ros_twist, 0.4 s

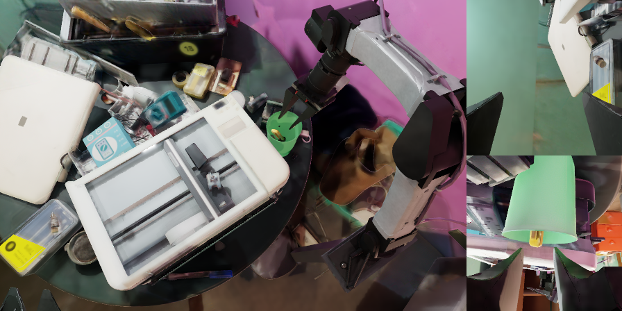R 341 -271 143, -6 43 -90, -98 -19 -3, 32. L 284 330 191, 80 -59 -12, -12 4 -99, 86. Camera 150 7 764, 28 -18 -94, -53 -85 1

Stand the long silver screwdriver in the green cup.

right_twist: {linear: {x: 0.002, y: -0.012, z: 0.076}, angular: {x: -0.03, y: -0.15, z: -0.01}}
right_gripper: {position: 0.032}
left_twist: {linear: {x: 0.000, y: 0.000, z: 0.000}, angular: {x: 0.00, y: 0.00, z: 0.00}}
left_gripper: {position: 0.087}
